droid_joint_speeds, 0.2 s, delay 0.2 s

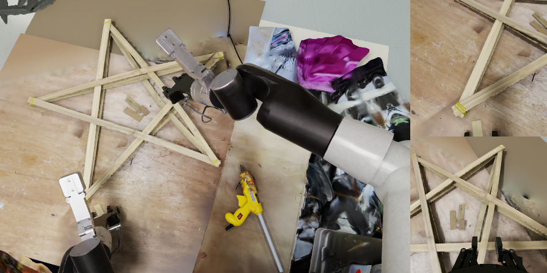R joints 71 31 -81 -72 83 37 -13, 632 -68 144, 61 37 -70, 52 -86 0, 28. L joints 2 18 22 -110 -62 51 58, 406 182 16, 56 4 -83, 10 -100 2, 35. Camera 169 -12 987, 35 -10 -93, -28 -96 0

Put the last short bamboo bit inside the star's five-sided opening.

[0.00, 0.00, 0.00, 0.00, 0.00, 0.00, 0.00, 0.59, -0.02, -0.01, -0.01, -0.05, -0.02, 0.02, 0.03, 0.52]
